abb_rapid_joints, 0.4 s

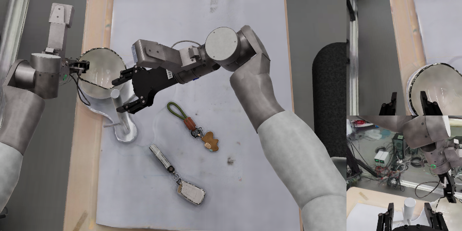R joints 64 0 -57 -32 20 -1 74, 500 140 250, -20 85 -49, 97 23 0, 56. L joints -50 29 51 -56 -64 51 14, 645 281 107, 53 -6 -84, -12 -99 -1, 42. Camera 114 18 1183, 34 1 -94, 2 -100 0
T_ROB_R: MoveAbsJ [64.3,0.1,-57.1,-32.1,20.3,-0.7,74.3], vmax, fine, tool0;
T_ROB_R: g_MoveTo 56.2;
T_ROB_L: MoveAbsJ [-50.5,29.5,50.8,-55.9,-63.8,51.1,14.2], vmax, fine, tool0;
T_ROB_L: g_MoveTo 42.0;

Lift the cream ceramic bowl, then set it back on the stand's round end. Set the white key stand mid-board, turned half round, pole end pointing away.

T_ROB_R: MoveAbsJ [65.1,-1.8,-61.2,-29.7,23.9,-2.2,72.3], vmax, fine, tool0;
T_ROB_R: g_MoveTo 55.5;
T_ROB_L: MoveAbsJ [-50.5,27.1,53.3,-50.1,-61.6,47.0,10.8], vmax, fine, tool0;
